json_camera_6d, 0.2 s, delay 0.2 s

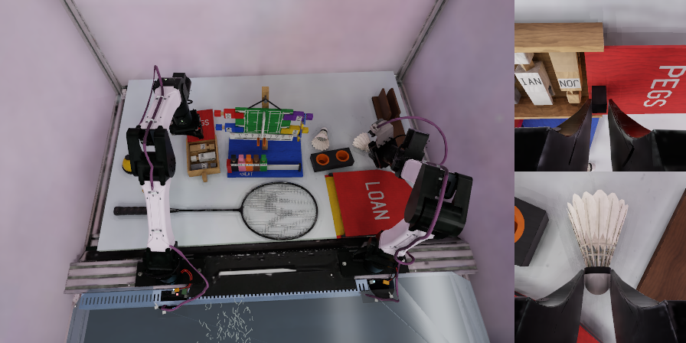R 402 -68 1081, -30 -39 87, 83 -56 4, 24. L -208 -134 1118, 1 45 90, -14 -89 44, 14. Camera 978, -2 -47 -88
{"right": {"position": [0.402, -0.068, 1.081], "rotation": [-0.471, -0.730, -0.495, 0.829, -0.559, 0.036], "gripper": 0.024}, "left": {"position": [-0.208, -0.134, 1.118], "rotation": [-0.990, 0.132, -0.055, -0.143, -0.885, 0.442], "gripper": 0.014}}

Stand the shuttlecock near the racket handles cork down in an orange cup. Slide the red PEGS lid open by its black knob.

{"right": {"position": [0.411, -0.093, 1.064], "rotation": [-0.176, -0.644, -0.745, 0.937, -0.342, 0.074], "gripper": 0.013}, "left": {"position": [-0.209, -0.136, 1.115], "rotation": [-0.990, 0.132, -0.055, -0.143, -0.885, 0.442], "gripper": 0.000}}
